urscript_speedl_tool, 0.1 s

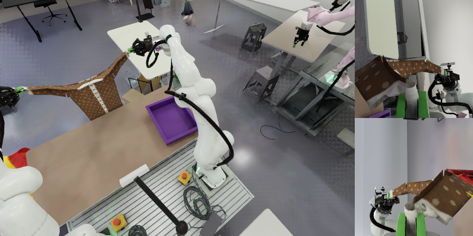R -322 642 1014, -97 16 -16, 14 99 10, 11. L -857 644 644, 49 17 85, 14 -98 11, 12. Camera 1081, 0 82 58, 100 0 0

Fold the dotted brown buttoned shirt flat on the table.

speedl(in_tool([-0.160, 0.059, -0.061, -0.09, -0.16, 0.01]), a=5) # right
rq_move(255) # right
speedl(in_tool([-0.163, -0.057, -0.064, 0.11, -0.17, -0.01]), a=5) # left
rq_move(254) # left
